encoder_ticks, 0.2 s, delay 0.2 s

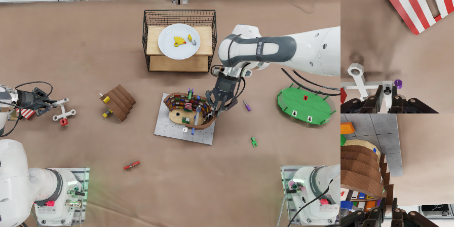R joints 30 18 7 -122 36 109 33, 272 -135 136, -68 21 -70, -29 -96 -1, 12. L joints -73 -19 100 -160 -38 156 -45, 362 589 58, 19 -48 -86, 95 31 3, 14. Camera -41 28 1065, 32 2 -95, -1 -100 -3
2385,2255,2132,662,2458,3287,2427,12,1215,1836,3189,231,1621,3823,1538,14

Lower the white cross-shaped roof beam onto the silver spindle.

2385,2255,2132,662,2458,3287,2427,0,1747,1764,2654,196,1806,3693,1310,0
